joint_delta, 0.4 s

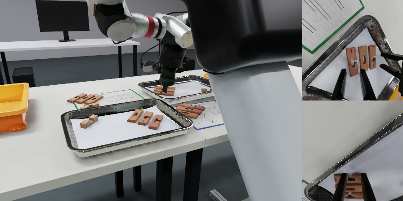R joints -73 -23 41 -44 -45 75 -25, 457 -144 36, 4 -3 -100, -59 -81 0, 29. L joints -70 12 -68 -75 22 75 -47, 361 -73 46, 39 -6 -92, 75 -56 35, 28. Camera -432 377 323, 84 -41 -35, -43 -90 1

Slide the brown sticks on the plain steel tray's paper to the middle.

R498507502516502490494499 L502498497514497491498501
